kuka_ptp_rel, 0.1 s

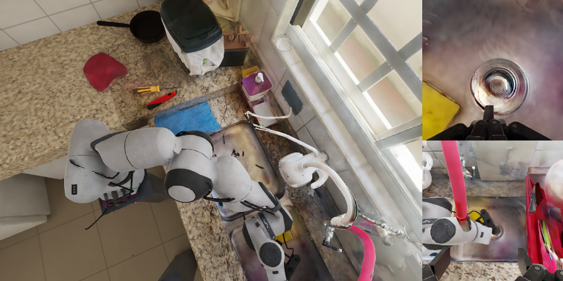R joints -4 -63 -7 -161 -1 127 -9, 355 -330 394, 49 2 -87, 1 -100 -2, 88. L joints -19 68 -34 -87 65 156 -28, 472 -294 -86, 17 -28 -94, -87 -49 -1, 0. Camera 296 9 978, 11 27 -95, 92 -39 0

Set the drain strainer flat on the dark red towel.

R: GRIP(88.1)
L: PTP_REL {A1 -0.03, A2 0.01, A3 -0.01, A4 0.07, A5 -0.09, A6 -0.23, A7 0.00}
L: GRIP(0.4)
